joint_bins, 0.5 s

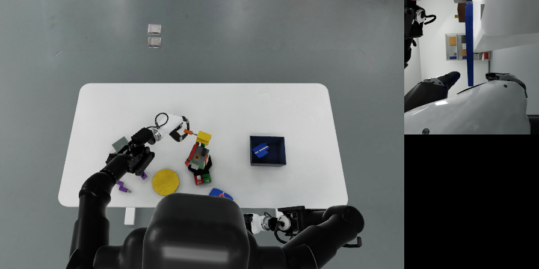R joints 36 -41 -23 86 23 14 1, 181 -110 3, 32 95 0, -1 1 -100, 36, tips -19 114 202, -19 173 220, -32 110 174, -53 115 167, -72 125 156. L joints -57 5 -6 -34 75 7 -15, 514 29 98, -12 -73 -68, 93 -32 18, 13, tips 30 117 189, 33 168 199, 39 126 149, 60 131 142, 82 135 135. Camera 15 -40 1221, 40 1 -92, -2 -100 -2

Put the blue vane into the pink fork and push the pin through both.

130 133 130 130 131 121 128 94 128 128 128 128 128 128 128 128 128 128 128 128 128 128 128 128 128 128 128 128 128 128 0 128 128 128 128 128 128 128 128 128 128 128 128 128 128 128
